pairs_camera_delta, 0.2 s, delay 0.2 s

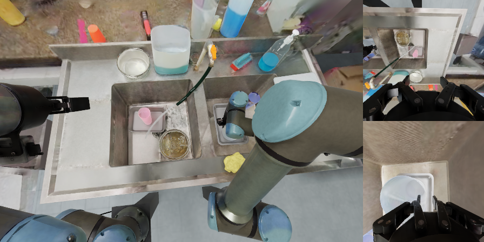R 272 27 964, 8 39 92, -100 8 5, 38. L -283 -42 394, -10 -15 98, -99 6 -9, 88. Camera 1087, 5 -32 -95

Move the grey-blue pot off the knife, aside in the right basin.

R: position x=+0 y=+6 z=+17 rotation rx=+0.0 ry=+0.1 rz=+0.0 grip=-1
